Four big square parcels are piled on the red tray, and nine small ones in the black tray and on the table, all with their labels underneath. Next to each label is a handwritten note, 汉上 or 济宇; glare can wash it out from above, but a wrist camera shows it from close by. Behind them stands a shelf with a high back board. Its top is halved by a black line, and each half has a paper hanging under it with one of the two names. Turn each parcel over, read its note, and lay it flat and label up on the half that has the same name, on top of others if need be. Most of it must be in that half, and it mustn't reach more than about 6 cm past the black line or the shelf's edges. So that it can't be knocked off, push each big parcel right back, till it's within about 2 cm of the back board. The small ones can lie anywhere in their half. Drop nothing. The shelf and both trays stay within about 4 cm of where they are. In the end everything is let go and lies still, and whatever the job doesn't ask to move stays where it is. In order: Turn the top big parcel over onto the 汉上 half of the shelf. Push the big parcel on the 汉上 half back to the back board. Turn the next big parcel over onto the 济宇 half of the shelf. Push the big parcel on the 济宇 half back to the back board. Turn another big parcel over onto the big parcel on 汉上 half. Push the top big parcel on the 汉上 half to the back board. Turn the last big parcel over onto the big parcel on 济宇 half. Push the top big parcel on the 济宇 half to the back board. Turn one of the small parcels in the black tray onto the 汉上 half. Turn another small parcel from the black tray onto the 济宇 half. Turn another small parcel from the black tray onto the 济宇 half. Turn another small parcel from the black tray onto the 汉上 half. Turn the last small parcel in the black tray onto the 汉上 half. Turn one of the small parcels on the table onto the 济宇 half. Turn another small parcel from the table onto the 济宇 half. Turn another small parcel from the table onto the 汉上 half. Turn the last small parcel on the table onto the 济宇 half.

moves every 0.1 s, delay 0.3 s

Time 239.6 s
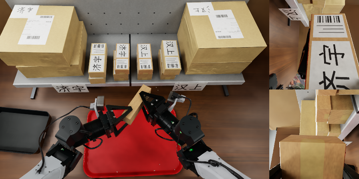C563 R503636314431502573500600498056 L496639301590507543505400507093

L504484505503498497500
L504484504503499497500
L505484504503499497500
L504486502503500497460
L503491501501500497460
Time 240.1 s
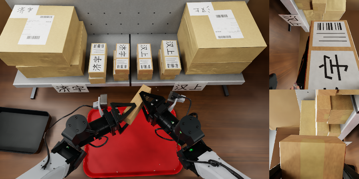C563 R503636314431502573500600498056 L498639303587508548505400507093

L501496501500500499460
L501502500499500500460
L501501499499500500460
L501502500499500500460
hold
